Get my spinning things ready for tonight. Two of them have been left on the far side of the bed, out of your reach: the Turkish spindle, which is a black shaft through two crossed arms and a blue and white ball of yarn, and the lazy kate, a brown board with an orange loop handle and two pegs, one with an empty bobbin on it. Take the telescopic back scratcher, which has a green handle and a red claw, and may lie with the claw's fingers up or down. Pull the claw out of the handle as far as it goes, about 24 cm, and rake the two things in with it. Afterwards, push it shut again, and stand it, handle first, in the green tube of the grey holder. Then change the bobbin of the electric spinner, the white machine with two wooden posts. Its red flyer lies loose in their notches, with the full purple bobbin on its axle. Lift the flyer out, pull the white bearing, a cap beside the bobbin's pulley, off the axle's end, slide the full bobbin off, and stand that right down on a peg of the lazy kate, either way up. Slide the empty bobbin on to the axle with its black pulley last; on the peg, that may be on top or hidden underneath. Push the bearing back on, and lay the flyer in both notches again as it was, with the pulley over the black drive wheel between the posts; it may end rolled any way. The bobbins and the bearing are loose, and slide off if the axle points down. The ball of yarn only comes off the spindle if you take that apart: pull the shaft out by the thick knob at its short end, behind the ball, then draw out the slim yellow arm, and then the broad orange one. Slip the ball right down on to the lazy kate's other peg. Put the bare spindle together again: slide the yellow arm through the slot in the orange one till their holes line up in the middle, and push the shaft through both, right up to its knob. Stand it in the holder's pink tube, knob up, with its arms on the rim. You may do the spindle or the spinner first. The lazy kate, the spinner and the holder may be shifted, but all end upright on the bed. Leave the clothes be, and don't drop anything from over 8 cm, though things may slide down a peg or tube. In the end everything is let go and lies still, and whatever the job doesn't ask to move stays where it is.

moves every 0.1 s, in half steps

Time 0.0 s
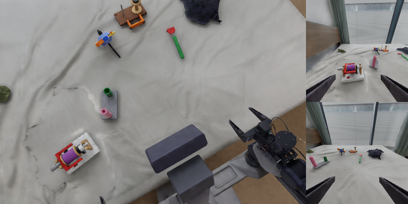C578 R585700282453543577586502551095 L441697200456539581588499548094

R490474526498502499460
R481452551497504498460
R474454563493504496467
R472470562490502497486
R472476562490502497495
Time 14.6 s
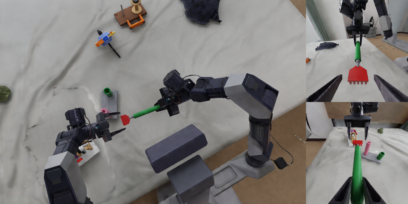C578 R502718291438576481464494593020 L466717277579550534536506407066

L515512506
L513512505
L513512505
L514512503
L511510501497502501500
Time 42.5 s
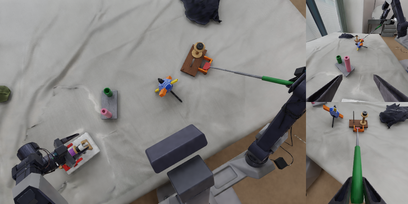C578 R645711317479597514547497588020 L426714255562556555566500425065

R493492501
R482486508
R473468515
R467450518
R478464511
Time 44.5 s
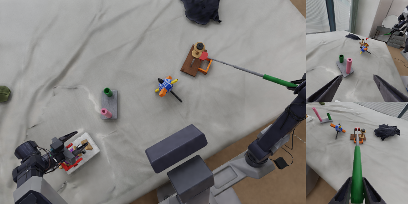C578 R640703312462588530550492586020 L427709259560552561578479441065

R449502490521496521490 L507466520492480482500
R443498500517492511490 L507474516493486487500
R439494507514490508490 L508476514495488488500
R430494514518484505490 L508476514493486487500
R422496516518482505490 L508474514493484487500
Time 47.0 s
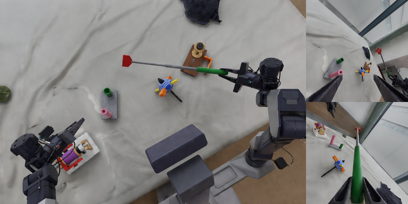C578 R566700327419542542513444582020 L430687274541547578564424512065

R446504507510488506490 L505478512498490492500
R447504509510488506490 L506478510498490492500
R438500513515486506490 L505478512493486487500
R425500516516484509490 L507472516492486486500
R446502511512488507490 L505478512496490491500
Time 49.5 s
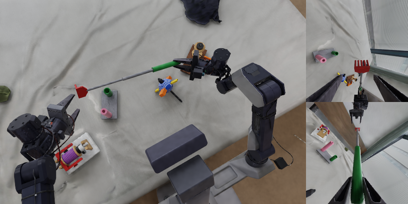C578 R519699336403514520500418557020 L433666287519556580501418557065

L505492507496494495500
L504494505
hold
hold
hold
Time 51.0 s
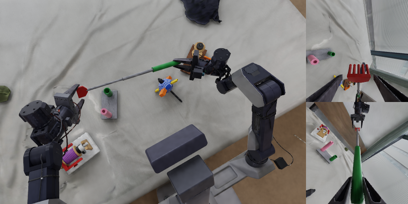C578 R519699336403514521500418557020 L435670296517556581499418557065

L504508514
L501506510499500502460
L503500504499500502460
L502498501500500500460
L500498500500500500460
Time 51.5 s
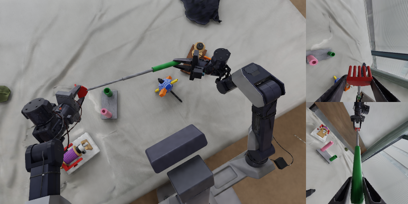C578 R519699336403514520501418557020 L435671298516557581499418558044

L500498500502500501460
L500498500502500501460
hold
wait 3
R473492487 L527508513
R447484475 L553518525
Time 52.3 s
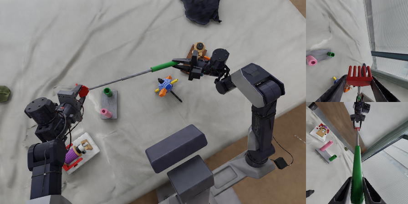C578 R517699335403514521501418557020 L437672299514557581500418558044

R456482476 L547514522
R455480475 L549514523
R443476471 L558520527
R446476470 L557514525
R452480471 L554516523
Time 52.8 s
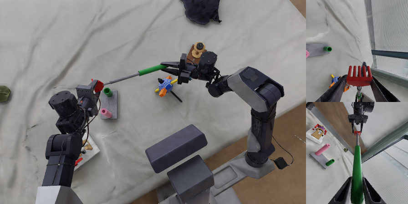C578 R505695330403514522501418557020 L449676305514557581500418558044

R453480474 L549516523
R455480473 L547514522
R464484478 L540514518
R476488485 L526508510
R480488487 L522506510
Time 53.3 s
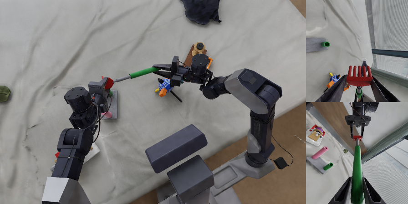C578 R498692326404514522501418557020 L456679308515557581500418558044

R480490487 L522506510
R480490487 L524508511
R482492488 L520506509
R482492488 L518506508
R480490487 L518508508
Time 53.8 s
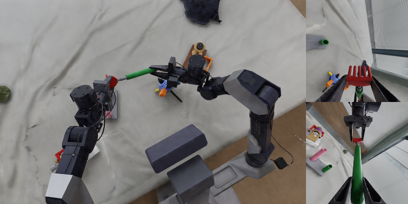C578 R494691325404514522501418557020 L460680310515557581500418557044

R480490487 L520508509
R486492488 L515506506
R493494492 L510504503
R495496493 L506502501
R495496493 L505502503
R495496493 L506502501
R495496493 L506502501
R495496493 L504502500
R497496494 L504502500
R497496494 L504502500
R496496495 L503502502
R496496495 L503502502
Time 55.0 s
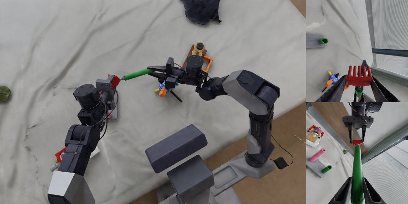C578 R493691324404514522501418557020 L461680311515557581500418557044

R497498494 L504502500
R497498494 L504502500
R498498495 L504502500
R498498495 L504500500
R498498495 L504500500
R498498495
R497498496
R497498496 L504502500
R497498496 L504502500
R498498495500498500526 L504502500
R498498495500498500526 L504502500
R503502504499502497520
R512508523500510496500 L485494498
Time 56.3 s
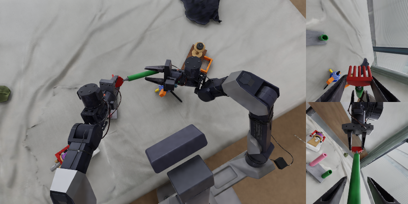C578 R491689321402513518500418557044 L464682311518558580500419558044

R512506520501508498500 L484488500
R508506511 L487490499
R503506506 L491494500
R531504494 L496498500
R559500485499502497500
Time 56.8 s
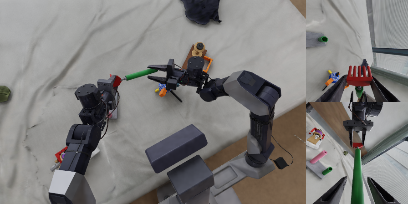C578 R495691322403514520500418557044 L463681311516557581500418558044

R563494485
R556494476505504498516
R558510466508506498516
R560522458507508495508
R540516474505506496500
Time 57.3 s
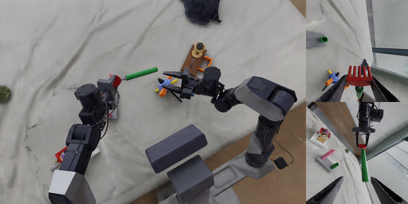C578 R509693314405517525500416555059 L463681311516557581500418558044

R501530487508508493500 L496504503499502506490
R472548493515514490500 L491506504499502513490
R459572479510512485500 L488508505501502519490
R470562479502504488500 L496508503500502512490
R464554487503504490500 L495508504499504513490
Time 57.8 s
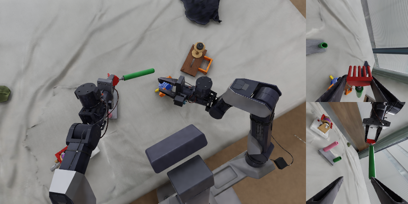C578 R505703313410521537498411546059 L460682312511558581510419557044

R454552500510510490500 L492512507498504520490
R441560495510510490500 L489514508500504521490
R455554491506506490500 L495512504499504513490
R456552492506506490500 L494512503498502515490
R450554500510508490500 L490512506497504521490
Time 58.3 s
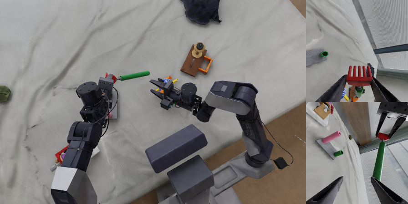C578 R495713315416524548495408538059 L457684313503560580525422557044

R441558499510510490500 L490514506497504521490
R456556494505506491500 L494510506498502515490
R455554491505504491500 L494510506498504515490
R451556498510510490500 L492508507498506520490
R442560498511510488500 L489512508497504521490
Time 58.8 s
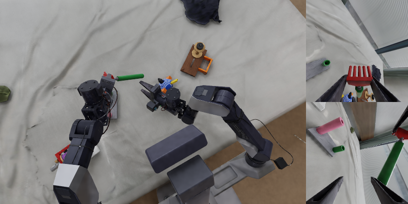C578 R483724317423525559492405530059 L454686314496561579540428557044

R457552490506506490500 L494510506497502514490
R459550491505506491500 L492512507496504520490
R455552495508508490500 L484516509494506531490
R466534495506504494500 L483520511492508535490
R486528488 L483520511491508534490
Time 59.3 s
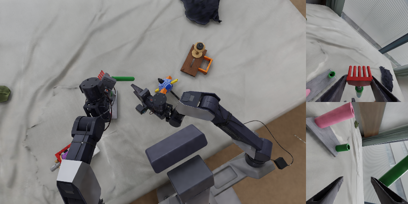C578 R474733317428527564487404526059 L450688316484562577558443558044

R497510494 L483520511489506533490
R497500496 L483522511489506533490
L484522512488508534490
R497500496 L483522511488508534490
L483522511486508533490
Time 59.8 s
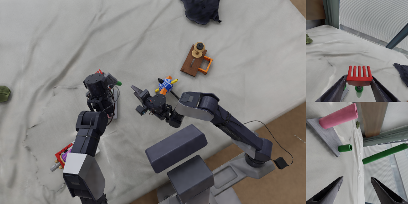C578 R474734316428528564486405526059 L444692318469562572576470558044

L483522511484506532490
L483522511485506531490
L485524510485506526490
L490520506489504517490
L494518503494502510490
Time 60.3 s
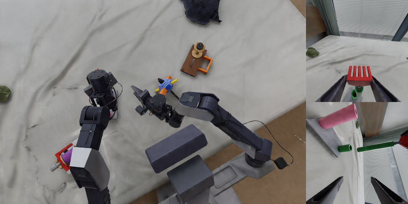C578 R474734316428528564486404526059 L440695321459561568582493556044

L496518503496502507490
L497520501496500507490
L497520501496500507490
L497522501494502506490
L497518501495502504490
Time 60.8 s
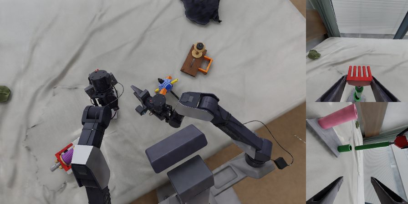C578 R474734316428528564486404526059 L439698321456560567583499556044

L499512502
L500506500
L501506498
L501504498
hold
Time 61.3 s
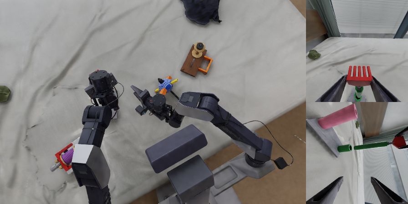C578 R474734316428528564486404526059 L439699321456560566583500556044

hold
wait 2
L501506498
L500510496
L501514494
L498514495499500502490
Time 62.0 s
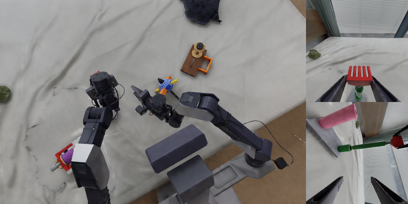C578 R474734316428528564486404526059 L439701320456560566583500555044

L499506497
hold
hold
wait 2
L500508500
L500514500
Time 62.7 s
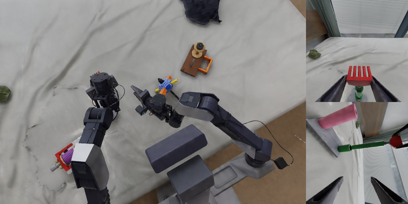C578 R474734316428528564486404526059 L439702320455560566583501556044

L500518500
L500520500
L499528502
L500538500
L500546500
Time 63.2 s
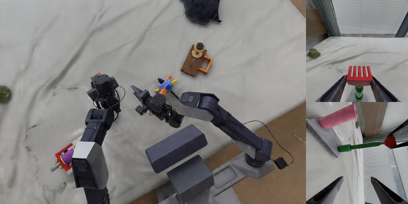C578 R474734316428528564486404526059 L439707320455559566583500556044

L500548500
L499544502
L500534500
L500526500
L500522500
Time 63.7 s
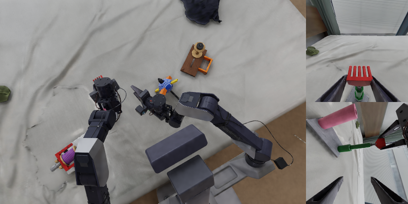C578 R474734316428528564486404526059 L439715320455560566583501556044

L502522501
L502522501
L502522501
L500522500
L500518500
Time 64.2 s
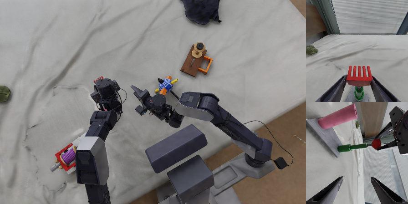C578 R474734316428528564486404526059 L439718321455560566583501556044

L500512500
L500506500
L502504501
L500504500
L500504500
hold
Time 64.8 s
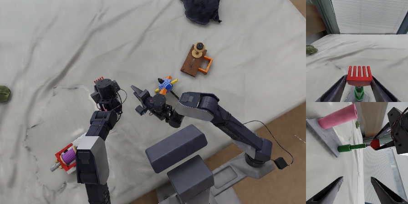C578 R474734316428528564486404526059 L439719321455560566583501556044

hold
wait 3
L500502500502500501521
L500500500502500501521
L501500498500500500518
hold
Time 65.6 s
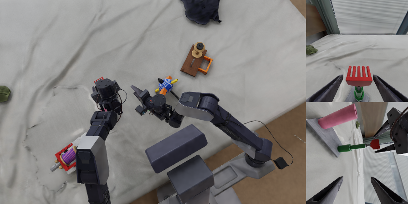C578 R474734316428528564486404526059 L439719321455559567583501556063

hold
hold
hold
L506488473497504501482
L510472449496508503482
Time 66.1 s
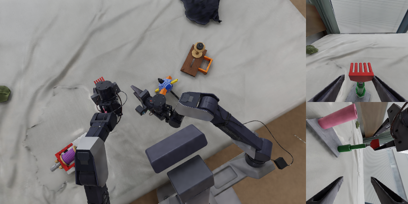C578 R474734316428528564486404526059 L439720317456561566584503554052

L508462452499508502489
L490464451497516501500
L472478443493524501500
L459488438491520504500
L452486442493520505500
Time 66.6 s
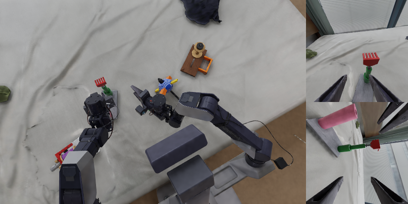C578 R474734316428528564486404526059 L436716304467565569592507538046

L455490441492524502500
L455492445492520502500
L452490446491520504500
L454494443489524503500
L455496445491520504500
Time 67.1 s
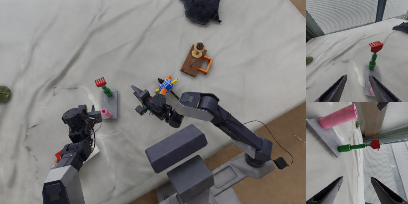C578 R474734316428528564486404526059 L426715291481570569598511515046

L456498444491520504500
L456502439489522503500
L456502444489518503500
L455502445489520503500
L455506441489524503500
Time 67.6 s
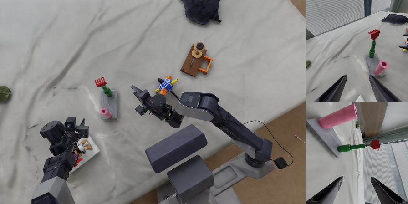C578 R474734316428528564486404526059 L417716277494575565599515492046

L453508444489518503500
L456512444489518503500
L457514442488522505500
L455514445489520503500
L456516448489520503500
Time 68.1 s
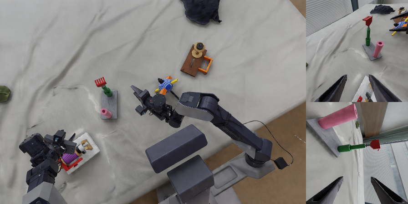C578 R474734316428528564486404526059 L408718263505581558594516469046

L453522444487522502500
L457524446487518502500
L454526447489518503500
L458528445490522501500
L455530445488520500500
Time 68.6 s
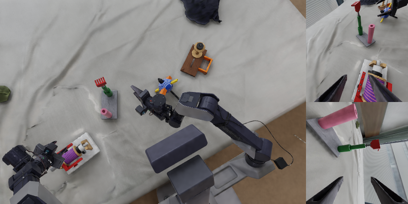C578 R474734316428528564486404526059 L399724250514587548584516448046

L456530444487518499500
L456530444487520502500
L458530445487520502500
L460530448488518500500
L463526455491516500500
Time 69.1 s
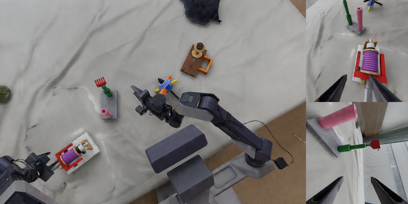C578 R474734316428528564486404526059 L389730237520591536571512431046

L469524460491514500500
L475520466493512501500
L481514476496508500500
L484510480496504500500
L486510483495506502500
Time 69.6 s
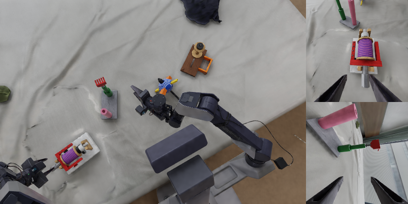C578 R474734316428528564486404526059 L385733230523593530565509424046

L487510486496506503500
L489508487497504501500
L489508487497504501500
L489508487497504501500
L489508487497506501500
